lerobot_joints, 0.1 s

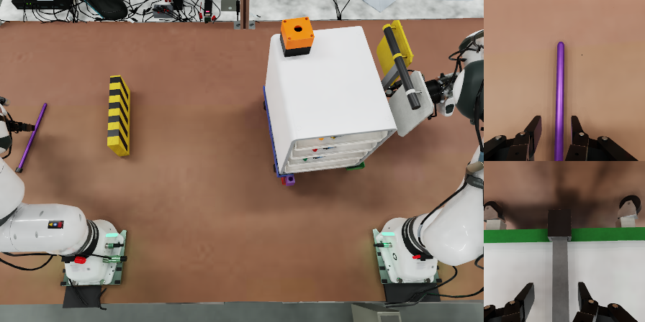R joints 28 29 -52 -129 68 75 21, 430 -453 178, -11 93 -34, -99 -11 0, 55. L joints -1 22 37 -136 -77 153 110, 423 853 48, 39 -4 -92, -10 -100 0, 38. Camera -98 20 1039, 36 0 -93, -1 -100 -1
{"right_j1.pos": 27.7, "right_j2.pos": 28.8, "right_j3.pos": -52.4, "right_j4.pos": -128.5, "right_j5.pos": 68.4, "right_j6.pos": 75.1, "right_j7.pos": 20.7, "right_grip.pos": 62, "left_j1.pos": -0.7, "left_j2.pos": 22.0, "left_j3.pos": 37.0, "left_j4.pos": -136.1, "left_j5.pos": -77.0, "left_j6.pos": 152.8, "left_j7.pos": 109.7, "left_grip.pos": 43}

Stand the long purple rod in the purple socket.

{"right_j1.pos": 27.7, "right_j2.pos": 28.8, "right_j3.pos": -52.4, "right_j4.pos": -128.5, "right_j5.pos": 68.5, "right_j6.pos": 75.1, "right_j7.pos": 20.7, "right_grip.pos": 62, "left_j1.pos": 0.1, "left_j2.pos": 25.3, "left_j3.pos": 35.1, "left_j4.pos": -134.1, "left_j5.pos": -80.3, "left_j6.pos": 152.7, "left_j7.pos": 111.2, "left_grip.pos": 43}
